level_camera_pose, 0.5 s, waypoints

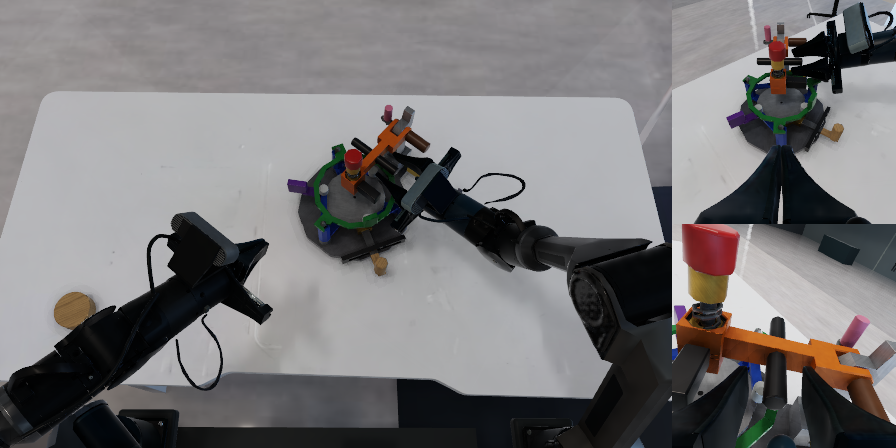R 81 733 415, -68 25 69, 62 -29 72, 34. L -109 616 232, 54 53 66, 78 0 -63, 0. Camera 852, -1 92 40, 100 1 0
R520683354432525569562471572034 L473654308554553566578500437000

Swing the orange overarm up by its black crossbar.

R520684354433525569563470572029 L473654308553553566578500437000
